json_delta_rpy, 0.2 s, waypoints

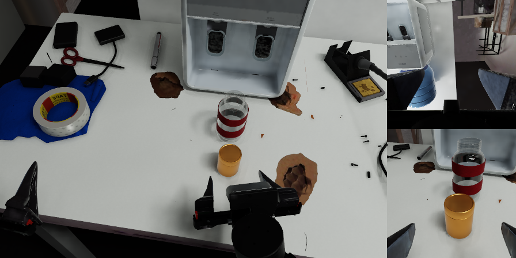R 340 -30 79, 91 29 -31, 31 -95 -1, 87. L 244 303 200, 100 -3 0, 3 100 6, 88. Camera 70 -3 611, 56 11 -82, 19 -98 0

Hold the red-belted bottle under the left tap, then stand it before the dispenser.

{"right": {"position": {"x": -1.1, "y": -3.8, "z": -7.8}, "rotation": {"roll": -0.8, "pitch": 0.7, "yaw": -0.5}, "grip": 1.00}, "left": {"position": {"x": 0.0, "y": 0.0, "z": 0.1}}}
